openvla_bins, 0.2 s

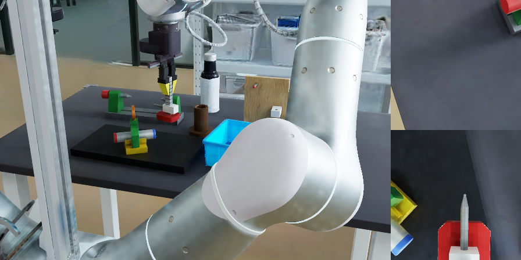R -73 -111 1282, 0 92 40, 56 -33 76, 12. L -447 -220 1412, 6 89 45, 80 23 -56, 27. Camera 560, -1 -92 -39

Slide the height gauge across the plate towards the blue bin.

154 146 111 128 91 112 0 139 132 120 128 120 125 132
